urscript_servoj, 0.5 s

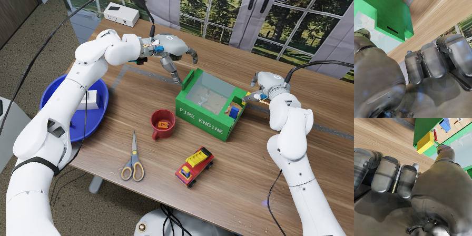R joints -14 -22 -42 -93 -46 -34 47, 689 -28 187, 6 20 -98, -98 19 -2, 51, tips -62 -131 235, -58 -193 236, -23 -142 136, -2 -144 133, 17 -151 126. L joints 3 42 42 -58 22 -34 -35, 691 205 194, -1 -18 -98, 98 -17 2, 83, tips -89 117 220, -92 215 220, -45 148 126, -24 150 123, -4 157 116. Camera 111 14 1034, 43 16 -89, 35 -94 0
servoj([-0.2523, -0.3858, -0.7348, -1.6275, -0.8009, -0.5986, 0.8174]) # right
rq_move(117) # right
set_thumb([-0.062, -0.131, 0.235]) # right
set_index([-0.058, -0.193, 0.236]) # right
set_middle([-0.023, -0.142, 0.136]) # right
set_ring([-0.002, -0.144, 0.133]) # right
set_little([0.017, -0.151, 0.126]) # right
servoj([0.0442, 0.7315, 0.7386, -1.0058, 0.3926, -0.5923, -0.6081]) # left
rq_move(32) # left
set_thumb([-0.089, 0.117, 0.220]) # left
set_index([-0.092, 0.215, 0.220]) # left
set_middle([-0.045, 0.148, 0.126]) # left
set_ring([-0.024, 0.150, 0.123]) # left
set_little([-0.004, 0.157, 0.116]) # left

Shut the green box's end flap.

servoj([-0.2662, -0.4950, -0.6556, -1.6781, -0.7481, -0.5438, 0.8544]) # right
rq_move(109) # right
set_thumb([-0.062, -0.132, 0.235]) # right
servoj([0.0378, 0.8108, 0.7072, -0.9916, 0.3379, -0.6764, -0.6528]) # left
rq_move(25) # left
set_thumb([-0.089, 0.118, 0.220]) # left
